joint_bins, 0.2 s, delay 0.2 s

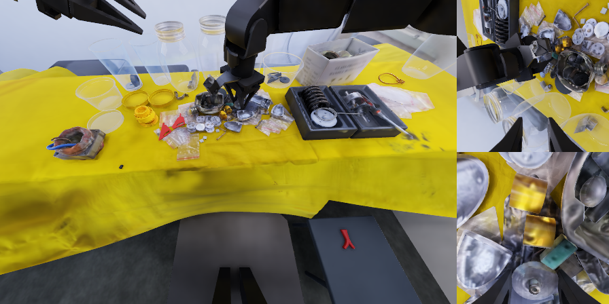R joints -99 12 106 -78 -79 62 64, 544 -7 25, 0 1 -100, 79 62 0, 37. L joints 87 -56 -51 111 -26 -67 53, 501 174 220, 14 -75 -64, -11 63 -77, 20. Torso joints 176. Base. Camera 215 26 289, 50 0 -87, 0 -100 -1

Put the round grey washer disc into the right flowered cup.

117 128 131 130 113 129 129 80 128 128 128 128 128 128 128 53 128 128 128 128
